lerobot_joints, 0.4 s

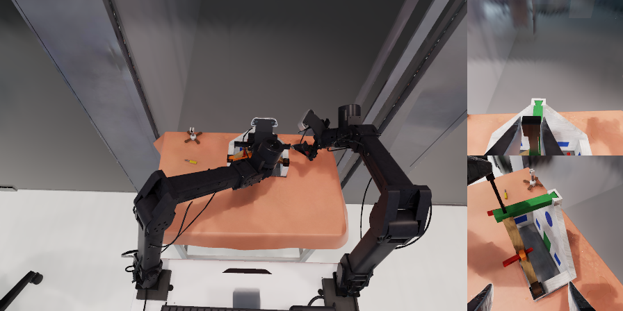R joints 4 95 79 -37 -44 -45, 410 -166 239, 37 70 -61, 88 -47 0, 59. L joints -54 107 82 7 -51 -15, 415 -40 278, 97 -4 -25, -4 -100 1, 16. Camera -172 36 991, 57 2 -82, 3 -100 0
{"right_j1.pos": 3.6, "right_j2.pos": 94.9, "right_j3.pos": 79.2, "right_j4.pos": -37.0, "right_j5.pos": -43.5, "right_j6.pos": -44.9, "right_grip.pos": 73, "left_j1.pos": -54.1, "left_j2.pos": 107.2, "left_j3.pos": 81.8, "left_j4.pos": 7.2, "left_j5.pos": -50.9, "left_j6.pos": -14.6, "left_grip.pos": 19}

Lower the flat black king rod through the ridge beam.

{"right_j1.pos": 3.6, "right_j2.pos": 94.9, "right_j3.pos": 79.2, "right_j4.pos": -37.0, "right_j5.pos": -43.5, "right_j6.pos": -44.9, "right_grip.pos": 73, "left_j1.pos": -54.0, "left_j2.pos": 108.0, "left_j3.pos": 79.9, "left_j4.pos": 9.4, "left_j5.pos": -50.6, "left_j6.pos": -14.5, "left_grip.pos": 0}
